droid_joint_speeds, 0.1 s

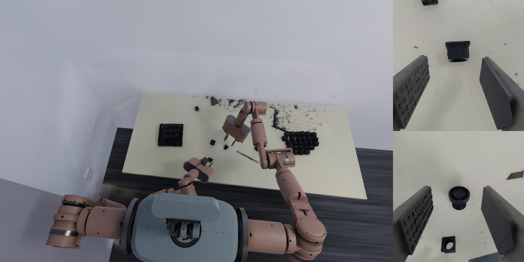R joints -36 93 80 -39 15 101 46, 519 -202 56, -17 12 -98, -60 -80 1, 48. L joints -85 -114 164 -91 36 81 -37, 374 -72 53, 54 -32 -77, -51 -86 0, 48. Camera -10 -23 1293, 43 2 -90, 8 -100 1

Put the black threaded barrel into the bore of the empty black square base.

[-0.09, 0.00, -0.01, -0.04, 0.00, -0.06, 0.03, 0.48, -0.01, -0.02, 0.04, 0.32, 0.13, -0.17, -0.38, 0.47]
